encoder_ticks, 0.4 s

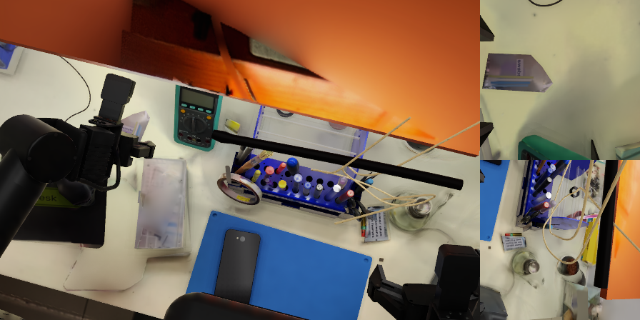R joints 30 -41 -21 -156 -115 69 -74, 258 -222 296, 58 10 -81, 18 -98 0, 107. L joints 0 38 -10 -103 74 68 41, 379 306 63, 33 1 -94, -2 -100 -1, 81. Camera 163 20 1192, 20 6 -98, 26 -97 0
2393,1582,1807,270,738,2828,1208,107,2048,2477,1933,877,2890,2826,2520,81

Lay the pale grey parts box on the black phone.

2393,1582,1807,270,738,2828,1208,107,2075,2469,1953,844,2940,2834,2579,90
